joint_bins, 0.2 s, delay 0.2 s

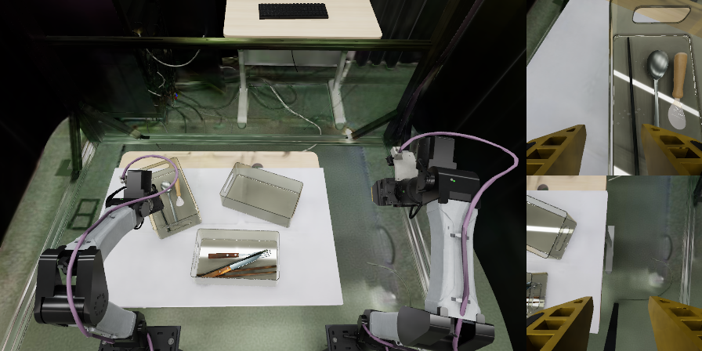R joints -11 79 98 -81 -9 -12, 294 -340 311, 47 6 -88, 7 -100 -3, 46. L joints -1 90 54 -21 -16 -22, 382 347 107, 54 26 -80, 44 -90 1, 47. Camera -103 -1 959, 57 -3 -82, -1 -100 3

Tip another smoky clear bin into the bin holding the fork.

128 127 128 128 129 129 124 128 128 128 128 128 128 125
